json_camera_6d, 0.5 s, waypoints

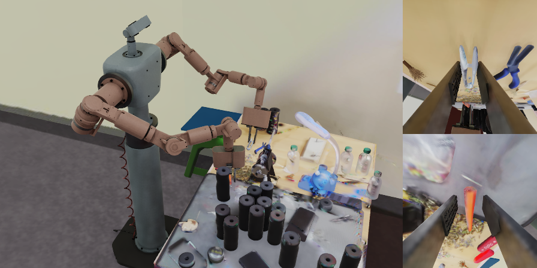R 138 219 1922, 7 83 56, -100 3 7, 40. L 281 38 2198, -15 97 18, 93 20 -30, 23. Camera 1293, 0 -83 -56
{"right": {"position": [0.138, 0.219, 1.922], "rotation": [-0.043, 0.563, -0.826, -0.997, 0.033, 0.075], "gripper": 0.040}, "left": {"position": [0.281, 0.038, 2.198], "rotation": [0.332, -0.123, 0.935, 0.932, 0.200, -0.304], "gripper": 0.023}}

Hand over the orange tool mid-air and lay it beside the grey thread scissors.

{"right": {"position": [0.138, 0.224, 1.926], "rotation": [-0.043, 0.562, -0.826, -0.996, 0.037, 0.077], "gripper": 0.000}, "left": {"position": [0.281, 0.039, 2.199], "rotation": [0.331, -0.123, 0.935, 0.932, 0.200, -0.304], "gripper": 0.038}}
